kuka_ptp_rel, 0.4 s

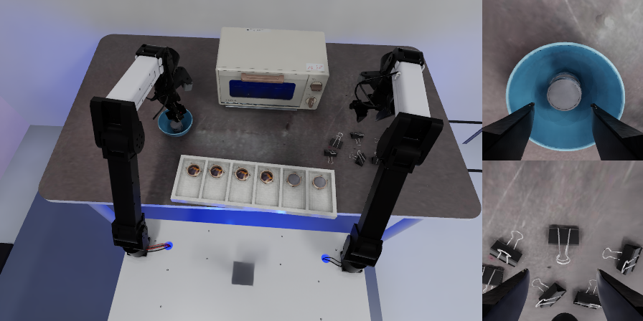R joints -10 127 123 -84 -1 -19, 432 -377 104, 1 0 -100, 16 -99 0, 58. L joints -5 123 109 -75 2 51, 417 261 90, 3 -2 -100, -84 -55 -1, 49. Camera -175 11 857, 49 2 -87, 6 -100 2

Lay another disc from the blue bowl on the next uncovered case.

R: GRIP(58.4)
L: PTP_REL {A1 0.13, A2 -0.35, A3 -5.92, A4 5.53, A5 0.00, A6 0.13}
L: GRIP(50.2)
